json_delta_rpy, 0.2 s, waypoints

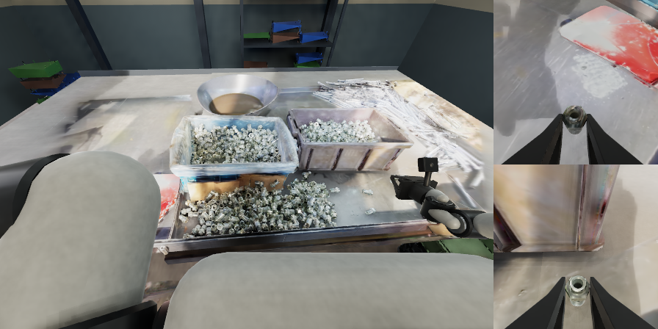R 491 -471 55, 91 -2 -41, -2 -100 0, 21. L 387 536 63, 63 -54 -56, -64 -77 2, 20. Base. Camera 62 58 565, 70 0 -72, 0 -100 0

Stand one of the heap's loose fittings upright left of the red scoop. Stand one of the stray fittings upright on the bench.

{"right": {"position": {"x": 0.0, "y": 0.0, "z": -10.0}, "grip": 0.00}, "left": {"position": {"x": 0.0, "y": 5.0, "z": -10.0}, "rotation": {"roll": -2.3, "pitch": -3.3, "yaw": 6.3}, "grip": 0.00}, "base": {"forward": -0.2, "left": 0.1, "turn_left": -0.1}}
